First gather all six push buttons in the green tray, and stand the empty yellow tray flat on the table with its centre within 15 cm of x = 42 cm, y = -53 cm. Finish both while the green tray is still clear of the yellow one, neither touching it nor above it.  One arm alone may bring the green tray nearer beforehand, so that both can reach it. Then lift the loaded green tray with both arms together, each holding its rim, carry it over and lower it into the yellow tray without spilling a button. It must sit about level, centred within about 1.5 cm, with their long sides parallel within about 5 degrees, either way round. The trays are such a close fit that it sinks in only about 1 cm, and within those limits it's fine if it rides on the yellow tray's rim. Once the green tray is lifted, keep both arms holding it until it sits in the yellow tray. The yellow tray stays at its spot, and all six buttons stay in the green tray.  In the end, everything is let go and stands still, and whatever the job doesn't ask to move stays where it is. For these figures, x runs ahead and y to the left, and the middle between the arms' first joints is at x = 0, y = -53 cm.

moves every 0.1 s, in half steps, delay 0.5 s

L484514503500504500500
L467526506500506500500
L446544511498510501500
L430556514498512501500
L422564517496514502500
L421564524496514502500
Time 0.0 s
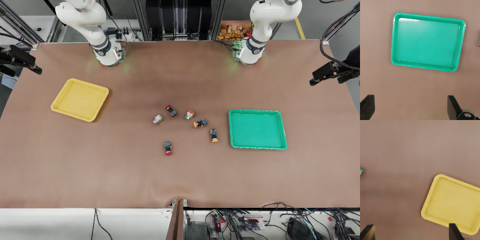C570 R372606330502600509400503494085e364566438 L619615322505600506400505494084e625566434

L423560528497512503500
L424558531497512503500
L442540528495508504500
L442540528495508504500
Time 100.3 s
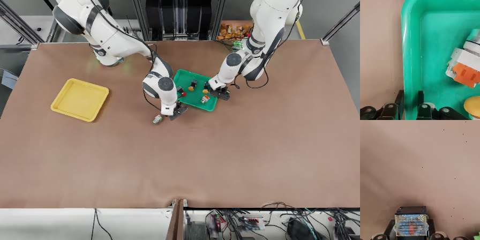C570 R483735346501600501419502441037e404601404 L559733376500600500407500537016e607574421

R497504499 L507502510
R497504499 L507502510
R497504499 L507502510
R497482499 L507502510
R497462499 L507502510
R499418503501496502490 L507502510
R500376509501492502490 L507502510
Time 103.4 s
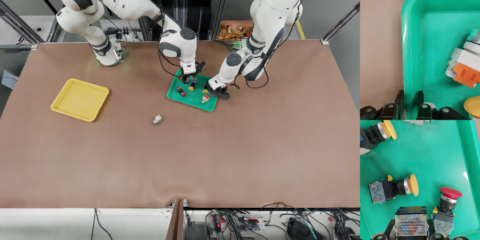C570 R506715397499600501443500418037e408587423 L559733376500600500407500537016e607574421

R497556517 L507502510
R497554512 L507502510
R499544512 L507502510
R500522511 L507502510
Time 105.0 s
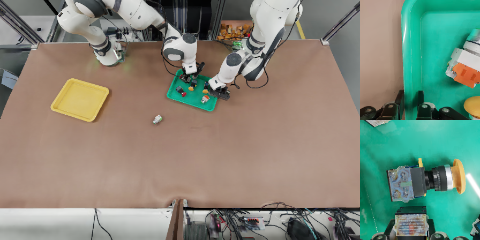C570 R508734409498600500448499415037e416595423 L559733376500600500407500537016e607574421

R504500505 L507502510
R502500505 L507502510
R502500505 L507502510
R500500504 L507502510
R500500504 L507502510
R500500504501500497518 L507502510
R500500504501500497518 L507502510
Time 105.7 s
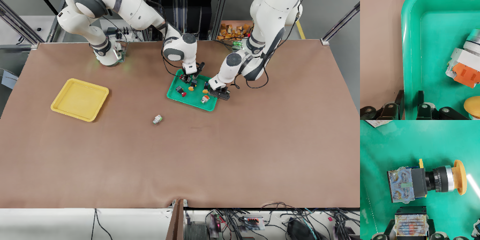C570 R509734409499600500448499415037e417595423 L559733376500600500407500537016e607574421

R500500504501500497518 L507502510
R498500505502500499511 L507502510
R495498504 L507502510
R497494503 L507502510
R496494502 L507502510
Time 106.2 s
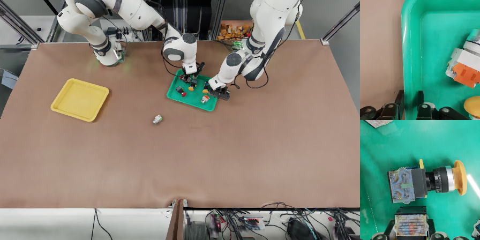C570 R509734409499600500448500415040e417596423 L559733376500600500407500537016e607574421

R496492502 L507502510
R496492502 L507502510
R496492502 L507502510
R496492502 L507502510
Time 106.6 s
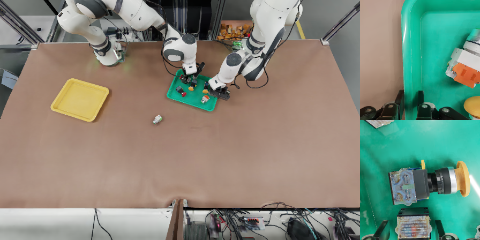C570 R509735410500600500448500415055e417596423 L559733376500600500407500537016e607574421

R496472502 L507502510
R496452502 L507502510
R496418502500490500500 L507502510
R491390504501480502500 L507502510
R474368492502464504500 L507502510
R459356477502454504500 L507502510
R441386456504452505505 L507502510
R425422444506456504505 L507502510
R419456444507460506500 L507502510
R419480444509460505500 L507502510
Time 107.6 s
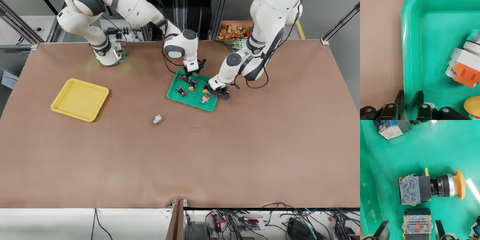C570 R511727409501600498452499412055e414593424 L559733376500600500407500537016e607574421

R422490447509460505500 L507502510
R427490449508462503500 L507502510
R429488448508462503500 L507502510
R428484446507460501500 L507502510
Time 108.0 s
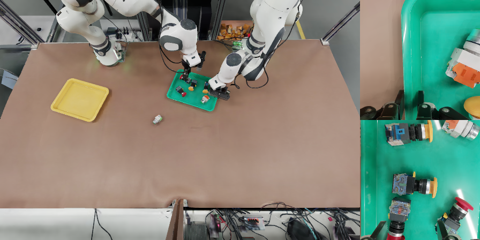C570 R508711400501600496472497404060e406585424 L559733376500600500407500537016e607574421

R432482449507460501500 L507502510
R431482447507460501505 L507502510
R430482446506460499505 L507502510
R432484449506462499505 L507502510
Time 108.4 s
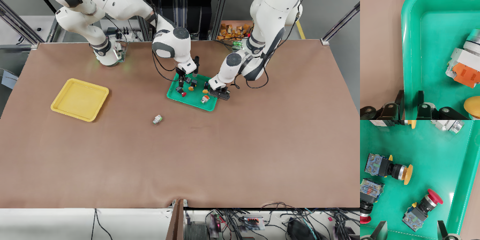C570 R499711388500600497491497400060e401584421 L559733376500600500407500537016e607574421

R431484447506462499500 L507502510
R433484447504460500500 L507502510
R436484449504460500500 L507502510
R437484447505460502500 L507502510
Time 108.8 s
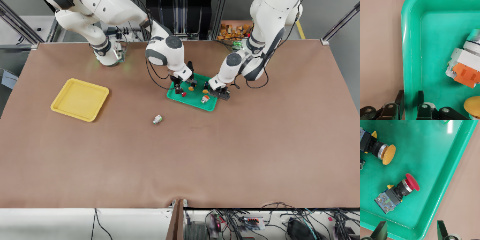C570 R491711376500600498510498400063e396584417 L559733376500600500407500537016e607574421

R436486445505460502500 L507502510
R440486443505460502500 L507502510
R440486439505460502505 L507502510
R443486435505458502505 L507502510
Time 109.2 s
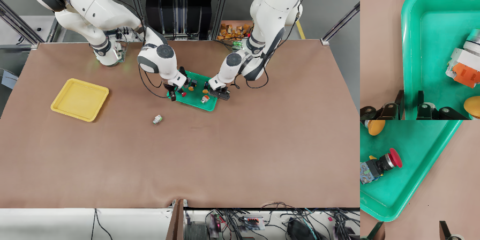C570 R482711364500600498527498404065e392583414 L559733376500600500407500537016e607574421

R448490436506458499505 L507502510
R452502436506460499500 L507502510
R457514442506464499500 L507502510
R465520450507466501500 L507502510
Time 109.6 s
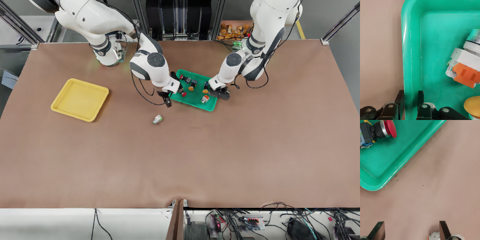C570 R473711354500600498544498410065e387583412 L559733376500600500407500537016e607574421

R473520459507470501500 L507502510
R485514476504478500500 L507502510
R492516486504486500500 L507502510
R496518495504490500500 L507502510
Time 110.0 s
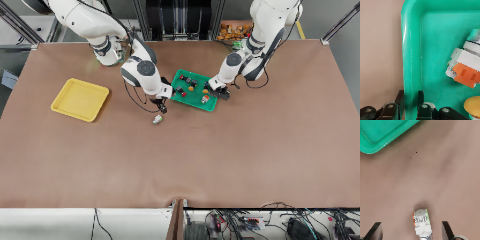C570 R464710343500600498560498420070e383584409 L559733376500600500407500537016e607574421

R497520497504492500500 L507502510
R496520495504492500500 L507502510
R495520493502492499500 L507502510
R496520491502494499500 L507502510
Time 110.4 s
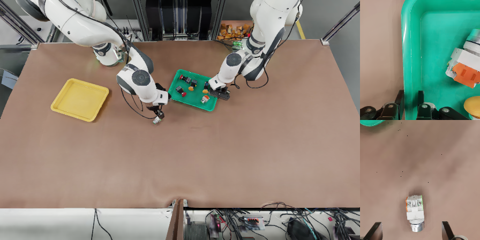C570 R460713336500600498568499427070e382587405 L559733376500600500407500537016e607574421

R497518493502494499500 L507502510
R499516492502494499500 L507502510
R499512494502494499500 L507502510
R502506495501494497500 L507502510
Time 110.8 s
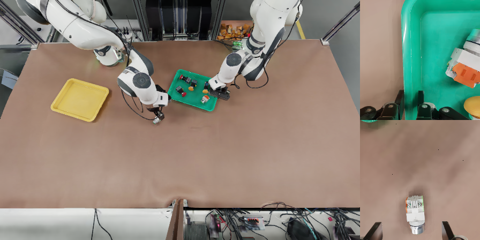C570 R460716336500600499569500427070e382589403 L559733376500600500407500537016e607574421

R502502495501494497500 L507502510
R500500496501494497500 L507502510
R500500496502494499500 L507502510
R501500497502494499500 L507502510
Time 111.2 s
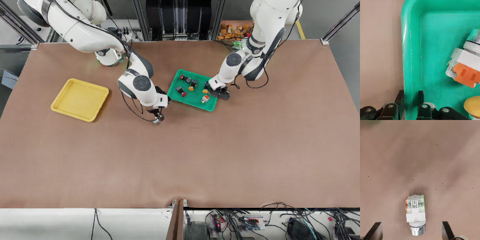C570 R459719335499600500569500427070e382590402 L559733376500600500407500537016e607574421

R501500497502494499500 L507502510
R499500498502494499500 L507502510
R499500498502494499500 L507502510
R500516500502494499500 L507502510
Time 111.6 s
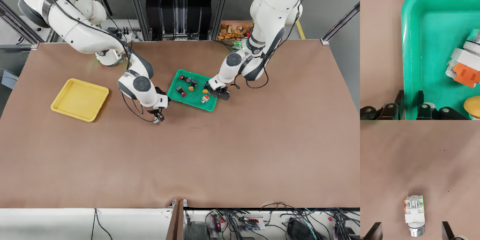C570 R459719335500600500569500427070e382591401 L559733376500600500407500537016e607574421

R503530501502494499500 L507502510
R503546501502494499500 L507502510
R504556500502494499500 L507502510
R504546500 L507502510
R506540499 L507502510
R507534497 L507502510
R507530495 L507502510
R505524496 L507502510
R505520496 L507502510
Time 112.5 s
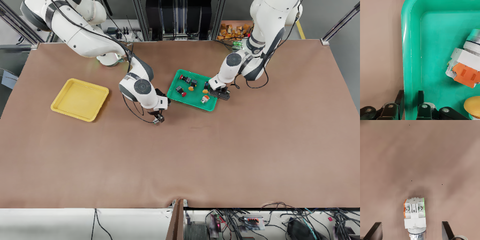C570 R458725335500600501570501428070e382593399 L559733376500600500407500537016e607574421

R505518496 L507502510
R505518496 L507502510
R505520498 L507502510
R504522498 L507502510
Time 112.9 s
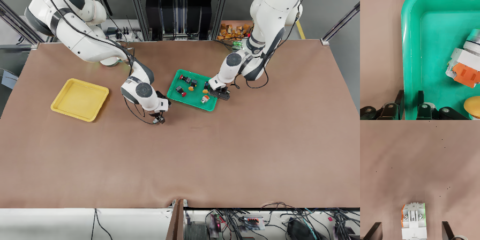C570 R459730336500600501570501429070e383596397 L559733376500600500407500537016e607574421

R504516498 L507502510
R504510498 L507502510
R505504496498500501460 L507502510
R505500496498500501460 L507502510
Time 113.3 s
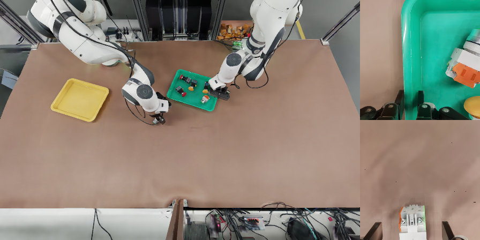C570 R459733335500600501571501429070e384598396 L559733376500600500407500537016e607574421

R504500498498500501460 L507502510
R502500499500500500460 L507502510
R502500499500500500463 L507502510
R500500500500500500471 L507502510
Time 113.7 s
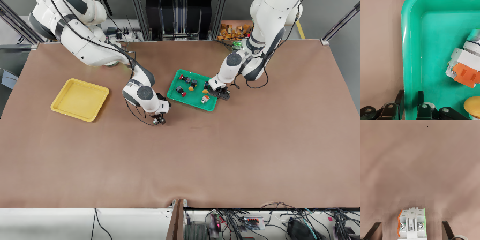C570 R459736336500600501571501429070e384599395 L559733376500600500407500537016e607574421

R500500500500500500471 L507502510
R500500500500500500471 L507502510
L507502510
L507502510
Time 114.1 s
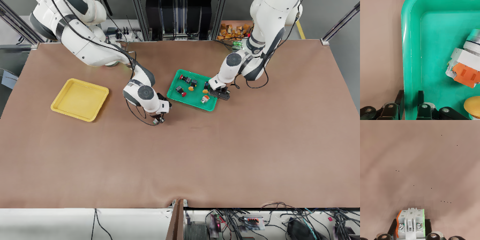C570 R459735335500600501571500429030e384600395 L559733376500600500407500537016e607574421

L507502510
L507502510
L507502510
L507502510
L507502510
L507502510
L507502510
L507502510
L507502510
L507502510
R500480500 L507502510
R500458500 L507502510
R503418501499510498490 L507502510
R503380507501518497490 L507502510
R523366532505534496490 L507502510
R542366556508544494490 L507502510
R556406573508546494490 L507502510
R563444584508542494490 L507502510
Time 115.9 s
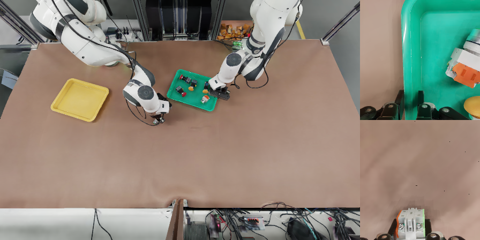C570 R460734334500600500570499429030e384599396 L559733376500600500407500537016e607574421

R561476584508538494490 L507502510
R562490582510538493490 L507502510
R566492576509538491490 L507502510
R565490568508538492490 L507502510
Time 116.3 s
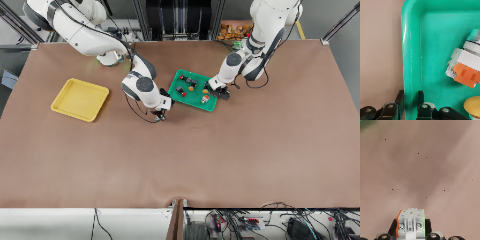C570 R466718334504600498558496419030e384593400 L559733376500600500407500537016e607574421

R568490564505538491490 L507502510
R571492563505538491490 L507502510
R571492561505538491490 L507502510
R571492561507538490490 L507502510
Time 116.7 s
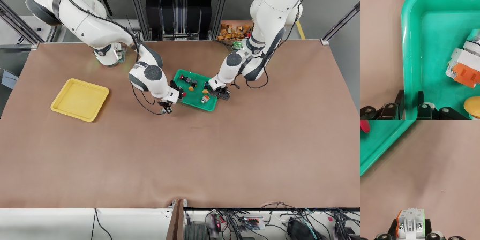C570 R478714344506600499541496409030e388590404 L559733376500600500407500537016e607574421

R573492557507538490490 L507502510
R572490554508538492490 L507502510
R576492554508538492490 L507502510
R583494553507538490490 L507502510
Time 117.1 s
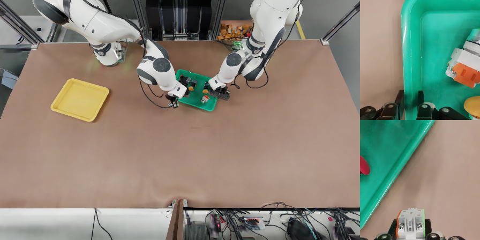C570 R489714353510599498523496403030e393590407 L559733376500600500407500537016e607574421

R582496551507536490490 L507502510
R582510551507536490490 L507502510
R580524548507536490490 L507502510
R574532544508534492490 L507502510
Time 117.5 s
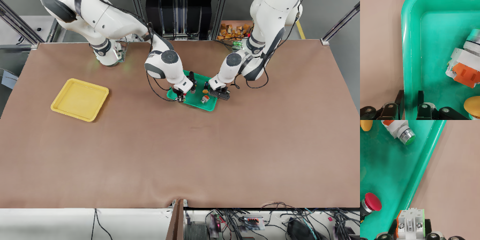C570 R500714362513599496504496400030e398591410 L559733376500600500407500537016e607574421

R557550530507524495490 L507502510
R538560516505514496490 L507502510
R526562504505506496490 L507502510
R516556497 L507502510
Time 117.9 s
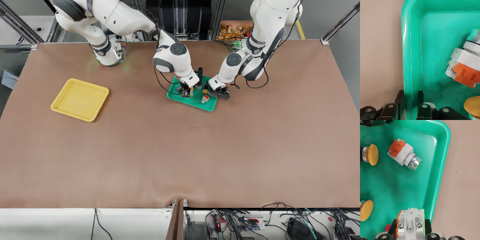C570 R511714370516599494486497401030e405592413 L559733376500600500407500537016e607574421

R514546496 L507502510
R511526495 L507502510
R509518496 L507502510
R507512497 L507502510
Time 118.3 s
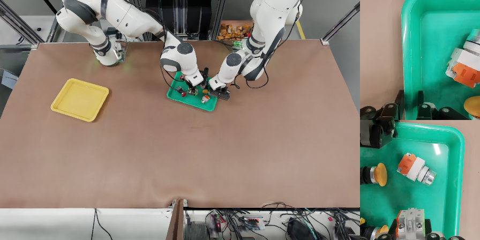C570 R519721376517598494475499403030e411597415 L559733376500600500407500537016e607574421

R507512495 L507502510
R505516496 L507502510
R505518496 L507502510
R505518496 L507502510
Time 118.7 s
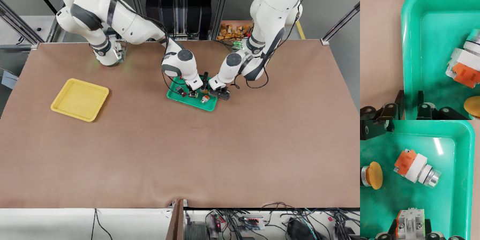C570 R520729376518598496474501403030e414602413 L559733376500600500407500537016e607574421

R507516495 L507502510
R507510495 L507502510
R507504495 L507502510
R504498494 L507502510
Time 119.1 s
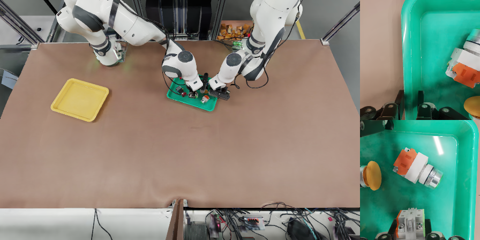C570 R520731376518598496474501403030e415603412 L559733376500600500407500537016e607574421

R504496494 L507502510
R502496495 L507502510
L507502510
L507502510
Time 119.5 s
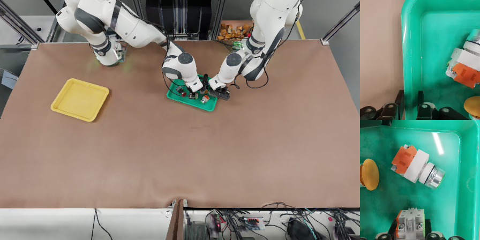C570 R521734376518598496474501403030e416605412 L559733376500600500407500537016e607574421

L507502510
R502500499498500501518 L507502510
R500500500498500501518 L507502510
R500500500500500500518 L507502510
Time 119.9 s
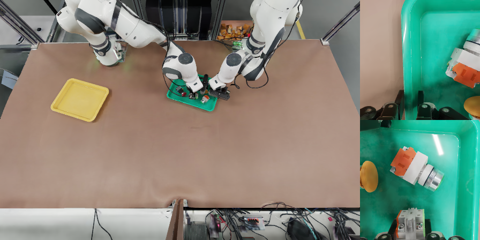C570 R521733376519598496474501403030e416605412 L559733376500600500407500537016e607574421

R500500500500500500510 L507502510
L507502510
L507502510
L507502510
L507502510
